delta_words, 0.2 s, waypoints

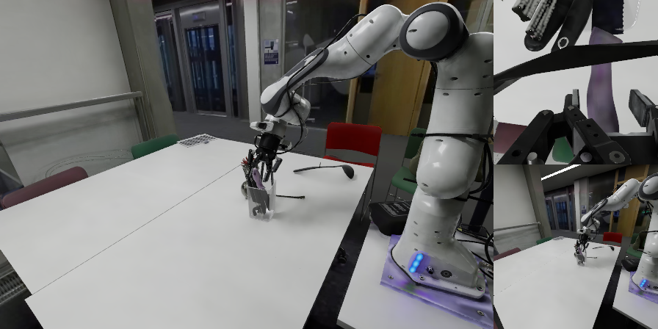R 24 421 806, -35 86 -38, 85 12 -52, 55. Camera 657, -2 41 91, 100 5 0

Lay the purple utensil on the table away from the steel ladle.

R left 5 down 4 away 2 ccw 1 close 1
